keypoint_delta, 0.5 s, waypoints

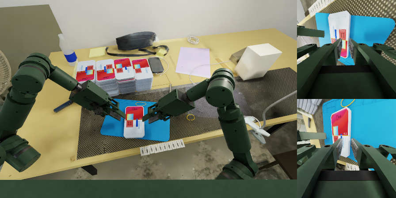R -1 537 329, -60 79 10, 80 60 5, 24. L -123 530 341, 53 85 4, -84 53 -7, 18. Base. Head 0 50. Camera 588, 0 77 64, 100 0 0

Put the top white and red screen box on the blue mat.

R491492536519520468515509468 L502505500496502499503498499 B500500500
